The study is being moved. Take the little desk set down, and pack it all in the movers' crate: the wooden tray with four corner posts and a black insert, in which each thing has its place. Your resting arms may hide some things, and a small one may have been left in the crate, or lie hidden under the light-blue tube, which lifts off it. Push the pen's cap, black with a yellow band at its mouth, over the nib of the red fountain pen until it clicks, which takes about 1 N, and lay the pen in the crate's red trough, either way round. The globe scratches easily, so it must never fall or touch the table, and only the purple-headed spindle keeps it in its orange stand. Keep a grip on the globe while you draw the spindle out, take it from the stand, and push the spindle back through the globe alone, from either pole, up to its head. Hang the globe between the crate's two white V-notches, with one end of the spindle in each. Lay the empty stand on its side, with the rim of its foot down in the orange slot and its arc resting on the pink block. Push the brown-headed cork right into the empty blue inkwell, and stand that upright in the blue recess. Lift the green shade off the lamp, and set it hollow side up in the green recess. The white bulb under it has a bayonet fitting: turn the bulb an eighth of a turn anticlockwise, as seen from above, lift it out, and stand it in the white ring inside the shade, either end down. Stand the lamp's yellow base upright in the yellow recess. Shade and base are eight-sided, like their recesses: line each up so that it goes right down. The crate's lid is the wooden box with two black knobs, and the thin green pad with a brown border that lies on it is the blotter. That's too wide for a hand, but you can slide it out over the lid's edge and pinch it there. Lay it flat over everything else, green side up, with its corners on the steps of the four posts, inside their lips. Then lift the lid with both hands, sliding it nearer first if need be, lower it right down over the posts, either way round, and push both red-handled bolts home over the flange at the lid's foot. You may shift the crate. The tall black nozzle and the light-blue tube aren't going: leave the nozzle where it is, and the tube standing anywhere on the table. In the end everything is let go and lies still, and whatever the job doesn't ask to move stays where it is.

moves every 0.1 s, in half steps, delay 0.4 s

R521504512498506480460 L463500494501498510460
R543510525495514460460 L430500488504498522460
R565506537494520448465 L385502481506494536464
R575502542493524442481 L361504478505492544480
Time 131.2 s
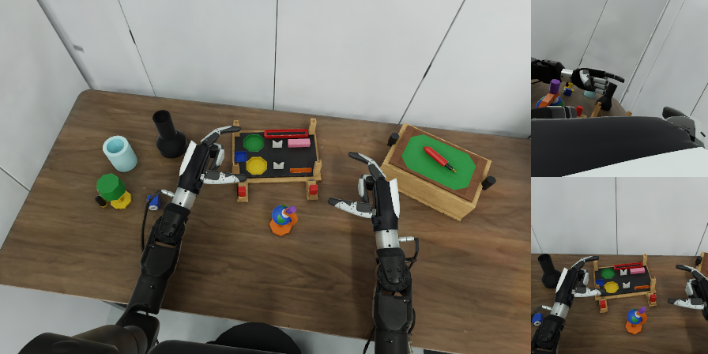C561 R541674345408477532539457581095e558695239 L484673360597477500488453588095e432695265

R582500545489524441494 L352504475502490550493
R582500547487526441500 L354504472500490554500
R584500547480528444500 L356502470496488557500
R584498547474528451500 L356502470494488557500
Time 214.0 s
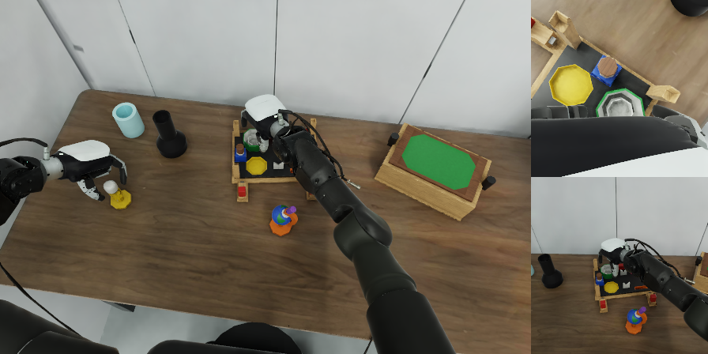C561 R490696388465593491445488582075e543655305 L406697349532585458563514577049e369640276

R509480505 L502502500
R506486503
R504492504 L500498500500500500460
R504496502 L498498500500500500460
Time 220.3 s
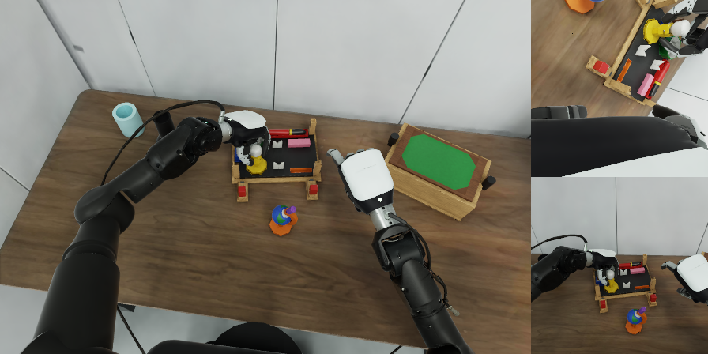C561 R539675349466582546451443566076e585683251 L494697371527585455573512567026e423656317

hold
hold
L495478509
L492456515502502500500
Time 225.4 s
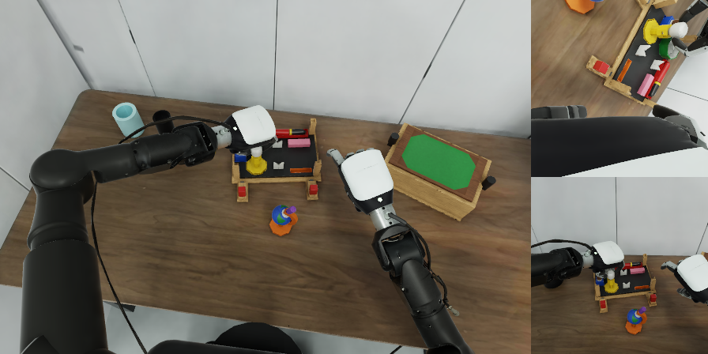C561 R539675349466582546451443566076e585683251 L493689373501600501595499533026e413635322

L509508489495462494490e549634452
L509514487493466491490
L509518487493470493490
L511510491495476494490e551564470
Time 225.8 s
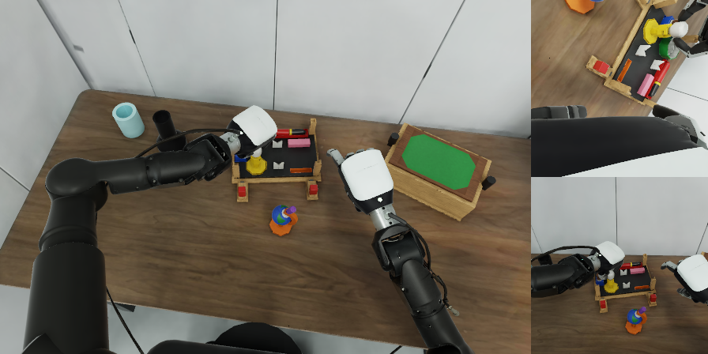C561 R539675349466582546451443566076e585683251 L493689373498600503582500557026e417642321

L511508491495480494490
L509508491496486496490
L507506493498486498490
L506502497500484498490e540532479
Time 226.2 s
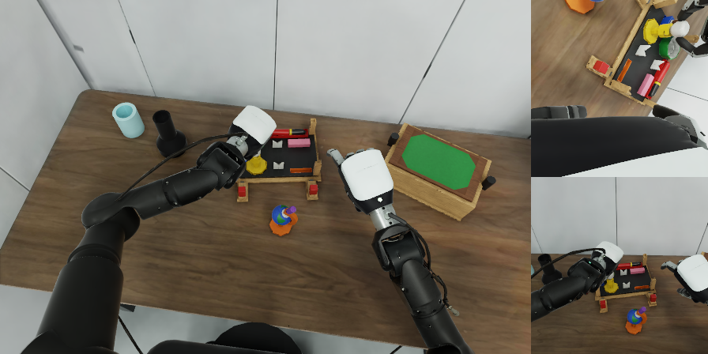C561 R539675349466582546451443566076e585683251 L492689373500600502567499574026e425660314

L507504495498486498490
L509506495498488498490
L508504497498486498490e540524481
L506504497498486498490e544526477
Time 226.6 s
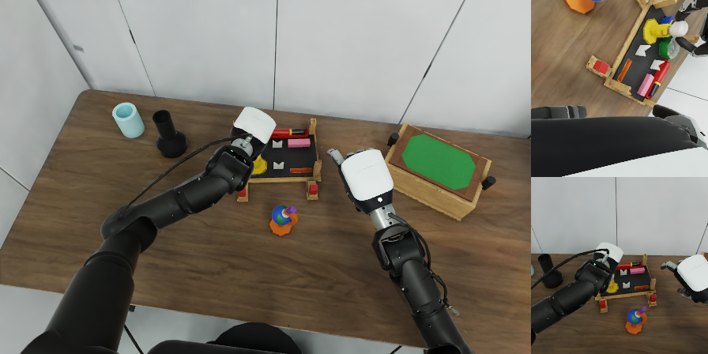C561 R539675349466582546451443566076e585683251 L493689373500600502557498582026e433667311

L507506495498486498490
L500500500500500500490
L500500500500500500490
hold
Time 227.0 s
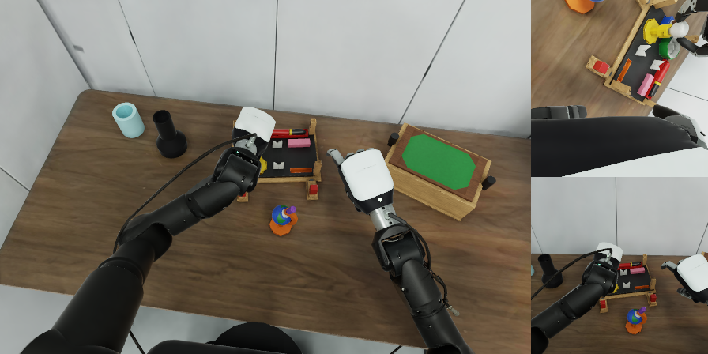C561 R539675349466582546451443566076e585683251 L493689373500600502549498587026e439671308

hold
hold
hold
L500494500500510500490
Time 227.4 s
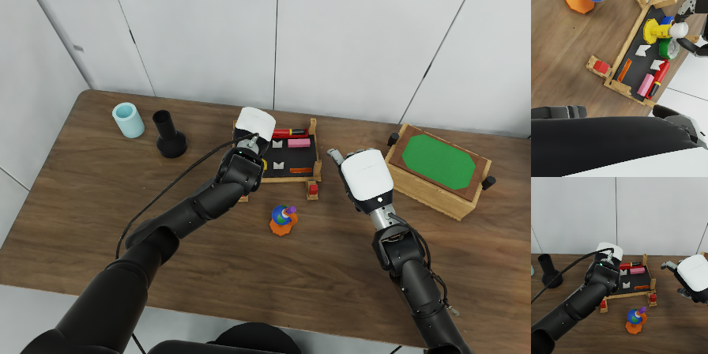C561 R539675349466582546451443566076e585683251 L493689373500600502546498589026e442672307

L500486500500520500490
L498470500500516500490e496502498
L494454505502506502490e514502498
L501452524507514495490
L511454543513528490490
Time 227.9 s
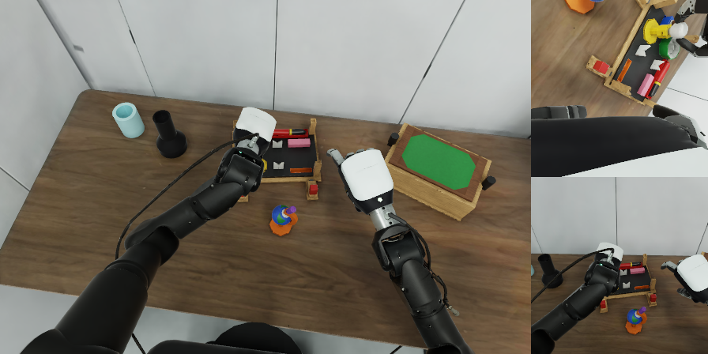C561 R539675349466582546451443566076e585683251 L493689372501600501549499587026e442672307

L498468569509538495490
L480482587506544499490e450448538
L467486578499538506490
L465484560493530509490
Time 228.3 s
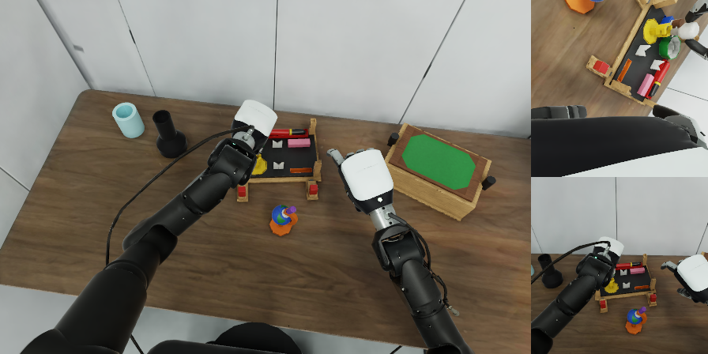C561 R539675349466582546451443566076e585683251 L496682375504600504562494578026e439670309

L474486541495520509490
L485490528499510506490
L493498513e480466516
L498502504e477474511
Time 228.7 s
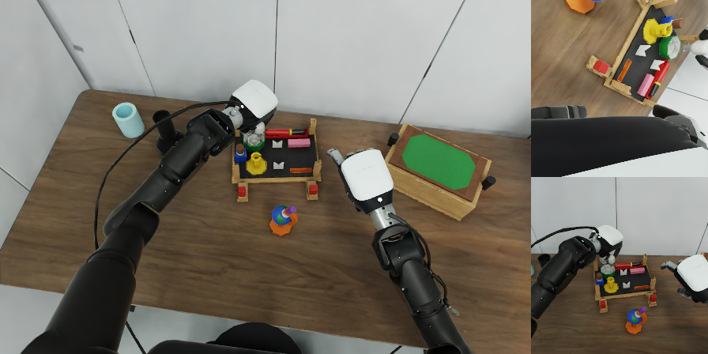C561 R539675349466582546451443566076e585683251 L493681387504600500582497557026e432662314

L493500507
L494498505
L498496502
hold
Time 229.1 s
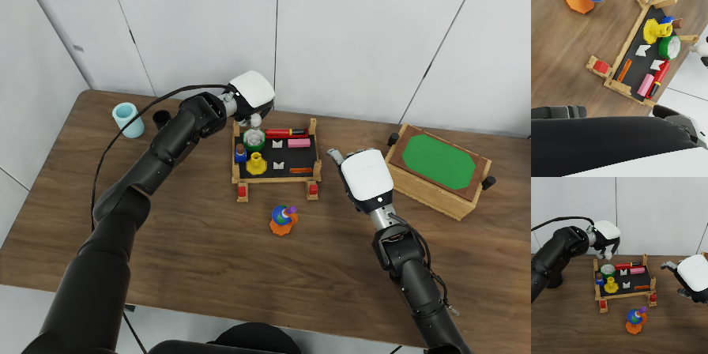C561 R539675349466582546451443566077e585683251 L492680390502600499585499553026e430656318

hold
hold
hold
hold
hold
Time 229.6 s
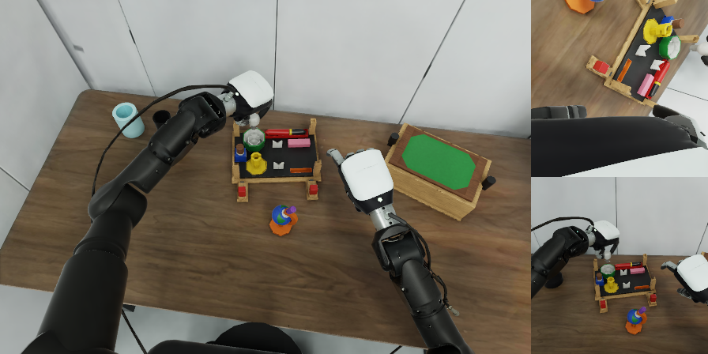C561 R539675349466582546451443566077e585683251 L491680390501600500585499553026e429654319

hold
L500524500
L500548500
L496544500
L495550494e494506497
L500544496e494502499
L496540498
L492530501
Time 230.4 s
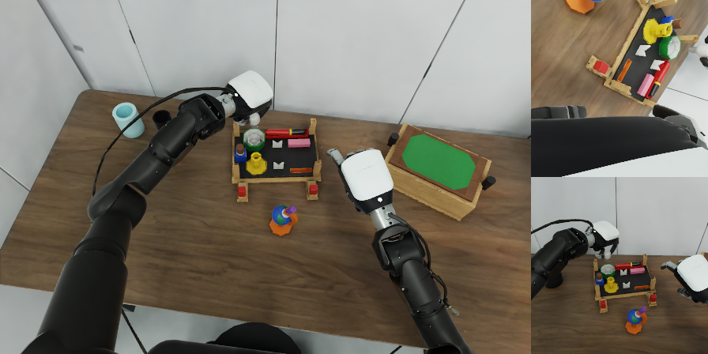C561 R539675349466582546451443566077e585683251 L491683391502600501585497553026e428655318

L494526501
L496524500
L496524500
L498522498e498496502
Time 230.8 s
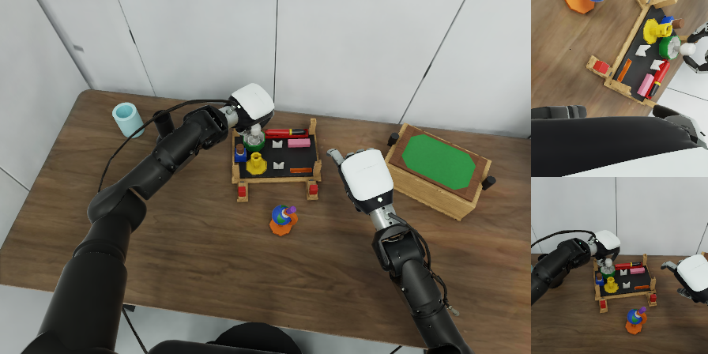C561 R539675349466582546451443566077e585683251 L492691391502600500585499552026e428657317

L502520496e498494502
L498518498
L496514502
L496508502
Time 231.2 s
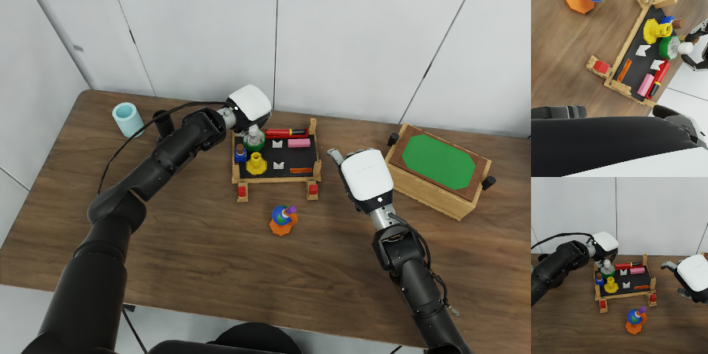C561 R539675349466582546451443566077e585683251 L491694391502600500585498553026e428657317

L498506500
hold
hold
hold
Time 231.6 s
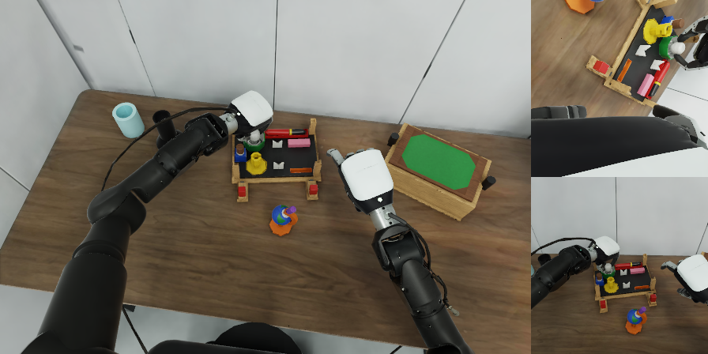C561 R539675349466582546451443566077e585683251 L491697390501600500585499553026e428657317

hold
L500500500498500500528
L498500500498500500528
L500500500500500500515
L502500500500500500506
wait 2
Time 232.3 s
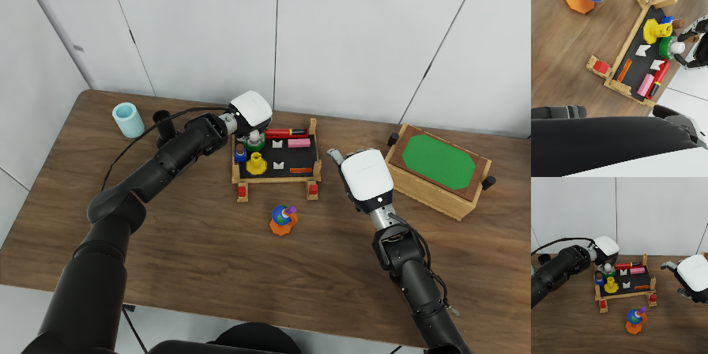C561 R539675349466582546451443566077e585683251 L491698391501600499585499553038e428657317

hold
R491498493506492499460 L500468496499500494500
R482496484510484501460 L499436494501502490500
R475496473509478505480 L502422468495506456522
R472498467507476507500 L501426441488508427522
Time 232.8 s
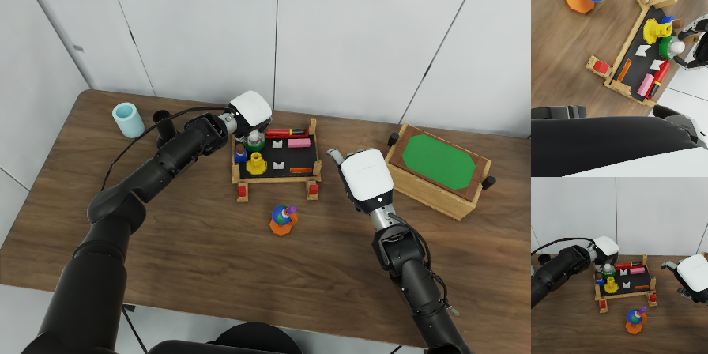C561 R539675349466582546451443566077e586683251 L491698391501600499585499553040e427657317

R468498463503478510500 L484454411468502427512
R461498460497478512500 L475482390448500435505e430552429
R459498458491480511500 L481492383435496445505e444550430
R459496460489480507500 L485492383430494452505
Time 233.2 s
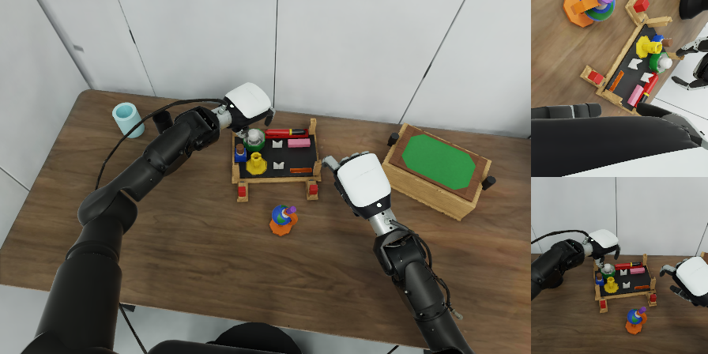C561 R534673345458578547445437555038e587683249 L494684386523597495585482550053e422658315

R461496462486480500500 L488496391427490456500
R466498466485480490500 L492504394425486460500
R471494471492478479500 L497514406423478464500
R473490477497474472500 L502520411424474466500
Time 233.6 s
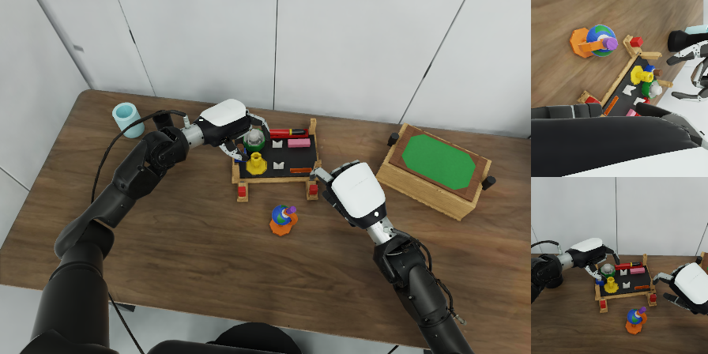C561 R526672337444575536443434549038e589682247 L493677362567562459570468564058e411668301

R480492482499474470500 L508530425422466473500
R484492486503478470500 L511538436423460479500
R485500492503484475500e527460547 L493580453421454513500
R483508496504486481500e520466538 L487596459419450527500e453400566
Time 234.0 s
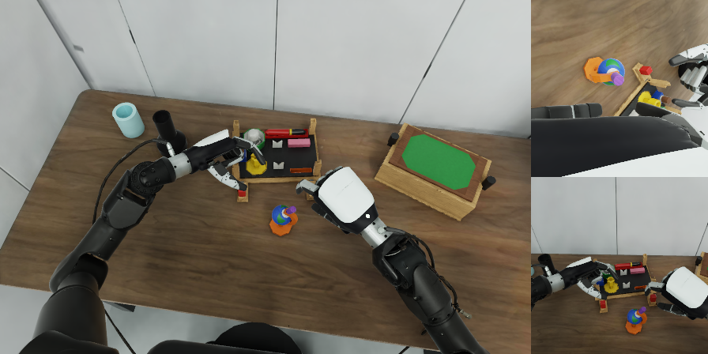C561 R519673330449584520429446546038e592679252 L492677345584516449553492585058e405674291

R490514501503492488500 L502584466434458538500
R493514505501496494500 L521556471454472537500
R496512504 L539514488480488520500
R496508502 L548492495499500506500
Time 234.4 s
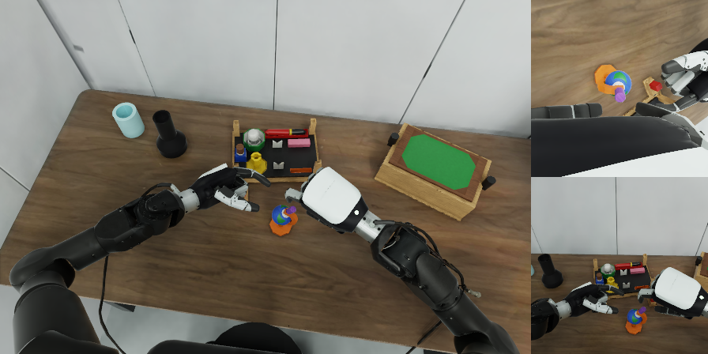C561 R516674327461591515417458536038e596673259 L495683337595484474529530591058e396666292

R498502502e509490507 L532490496e526484531
Re509488507 L516494496e510482521
L506498497
R502498504
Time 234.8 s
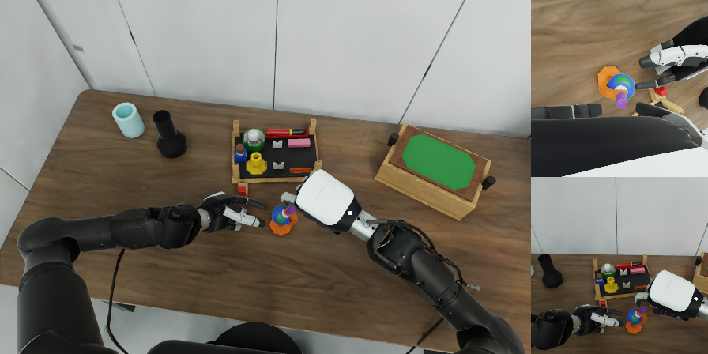C561 R516676327464592514414462534037e597671261 L498694333600500496503560580058e400659303

R500498504
R500498504
hold
hold
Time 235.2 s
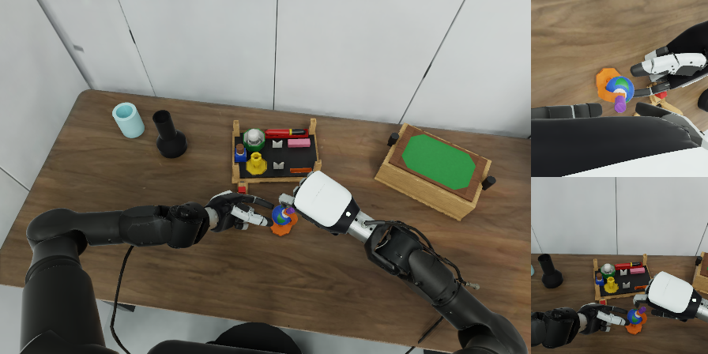C561 R514677327464592514414461533037e598671261 L501693332600499495504559580058e403658306

hold
hold
R498508502 L510500499
R494514503 L520500498
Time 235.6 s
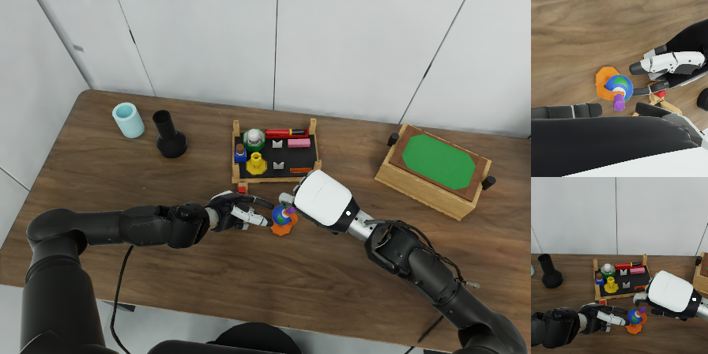C561 R514677327464592514414461533037e598671262 L501693332600499495504559580058e403658306

R494518501 L524500499500498500500
R492516499 L522500498e521478528
R492514499e505494506 L520500498e518468532
R492514497e505492506 L516498502
R494516497498496498500 L517496504
R498510502 L516498502
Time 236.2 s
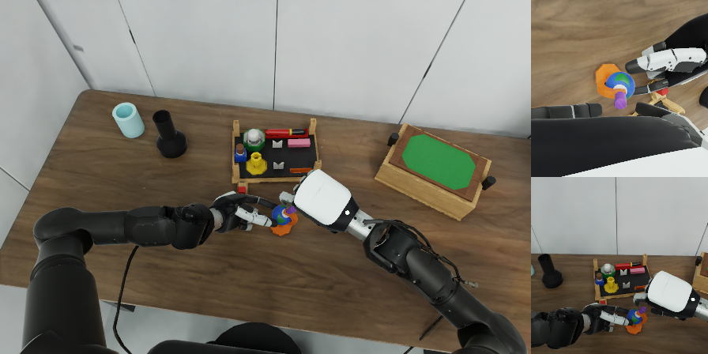C561 R515678329465592516414461534037e598671262 L504693331600498497503560580058e406658308

R498506502 L510502501e515470524
R498504498500498500467 L504502502498500500460e509468523
R498502496502498500467 L501500506502502502460
R498502496500500500493 L499498506502500500461
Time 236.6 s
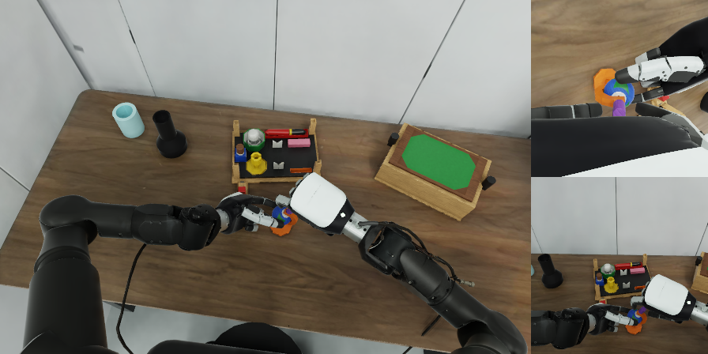C561 R513681329464592514414461534037e598670262 L508692331600499496504559580058e409654312

R498502496500500500493 L498498504502498500462
R498502496500498500493 L498498504502498500461
L498500504
L498500504
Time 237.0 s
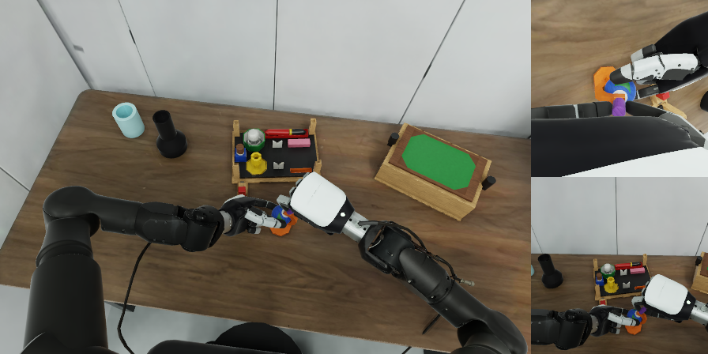C561 R513681329464592515414461533013e598670263 L508693330600499495505561579044e410652314

hold
hold
hold
R502494500
R504488500
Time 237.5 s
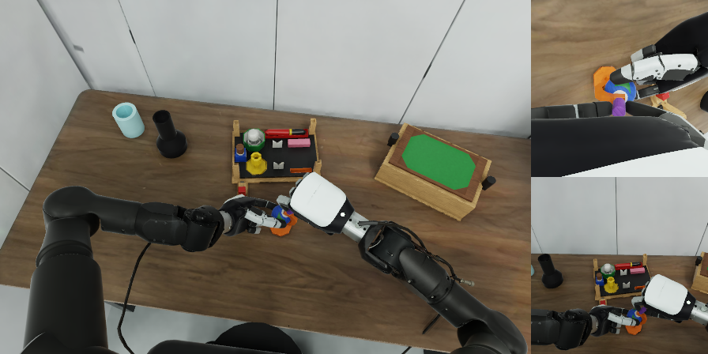C561 R513681329464592515414461533013e598670263 L508693330600499495504561579044e410652314

R506486499
R508486497
R512474497
R518462496
R520456496
R520454496
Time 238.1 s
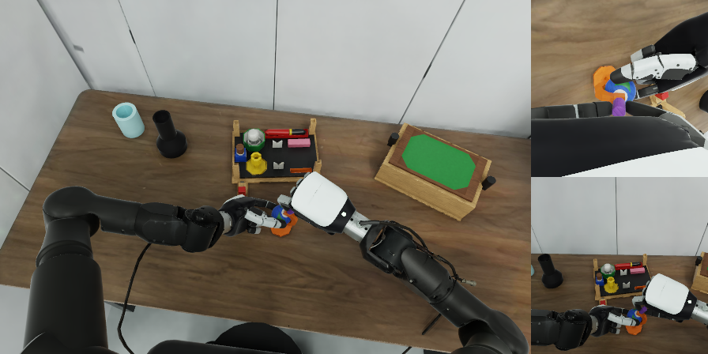C561 R514680328464592514414461532013e599669263 L508693330600499495505560580044e410652314

R518456496
R518454496
R518454496
R520452498
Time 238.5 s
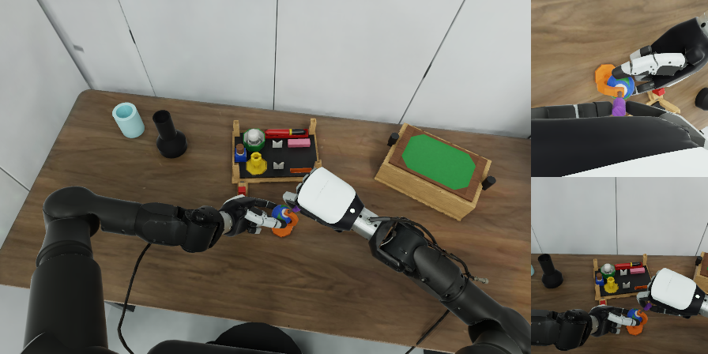C561 R516673327464592514414461532013e602666263 L509693330600499495505560580044e410652314

R512468503 L504500496
R507484505 L504500496
R502496502 L504500496
L502500496
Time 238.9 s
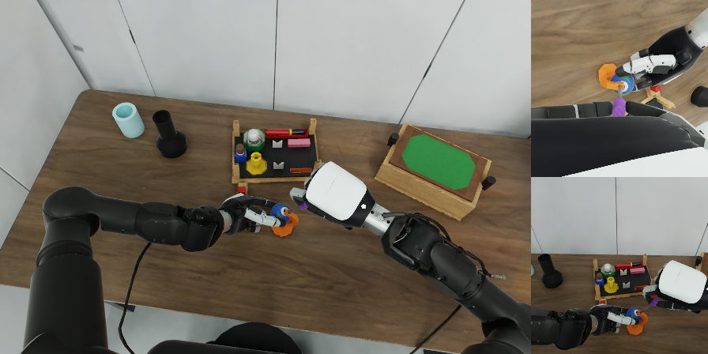C561 R519666325464592513413462532013e605662264 L508693331600499496504560580044e410652314

hold
hold
hold
hold
